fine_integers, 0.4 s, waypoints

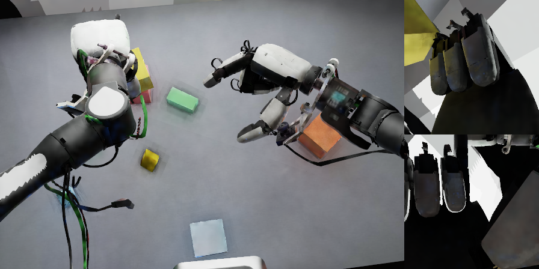R 424 -51 168, -38 93 1, -93 -38 0, 89, tips 35 133 70, 39 17 79, 26 76 4, 40 74 -8, 53 73 -26. L 524 127 127, 12 -52 -85, 97 23 0, 57, tips 35 -114 73, 35 -32 76, 20 -73 12, 33 -72 -2, 47 -71 -15. Camera 162 22 974, 26 -3 -96, -11 -99 0
42434,-5076,16792,-14809,9919,14902,8864,3451,13270,6988,3916,1665,7861,2611,7583,423,3968,7362,-825,5299,7315,-2599,52371,12671,12702,16540,20848,-4767,5678,3477,-11401,7289,3474,-3201,7625,1987,-7260,1184,3331,-7175,-199,4726,-7120,-1549

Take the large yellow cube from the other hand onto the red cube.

42367,-5058,16710,-14914,9893,14887,9407,3461,13229,6993,3925,1705,7861,2611,7583,423,3968,7362,-824,5299,7315,-2599,53429,13380,12447,16767,21088,-4501,3755,3477,-11399,7288,3475,-3209,7623,1987,-7260,1184,3331,-7175,-200,4726,-7120,-1549
